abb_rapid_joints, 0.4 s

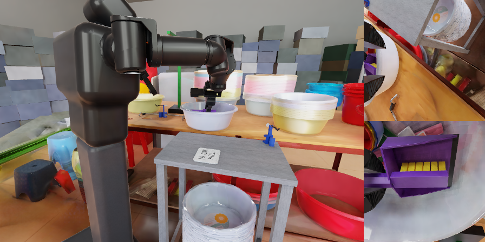R joints -94 -23 113 -66 -10 -5 30, 652 -14 100, 43 48 -77, 56 52 64, 22. L joints -100 69 -82 -136 -28 -48 -65, 348 142 228, 45 -25 -86, 50 87 1, 42. Camera -275 -706 360, 68 68 -28, 71 -71 0
T_ROB_R: MoveAbsJ [-94.4,-23.5,112.6,-66.0,-9.7,-4.5,29.9], vmax, fine, tool0;
T_ROB_R: g_MoveTo 22.0;
T_ROB_L: MoveAbsJ [-100.1,68.9,-82.1,-136.5,-27.8,-47.9,-65.4], vmax, fine, tool0;
T_ROB_L: g_MoveTo 42.4;

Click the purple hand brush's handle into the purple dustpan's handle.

T_ROB_R: MoveAbsJ [-93.5,-23.0,113.0,-65.2,-9.0,-4.5,28.9], vmax, fine, tool0;
T_ROB_R: g_MoveTo 34.5;
T_ROB_L: g_MoveTo 43.3;
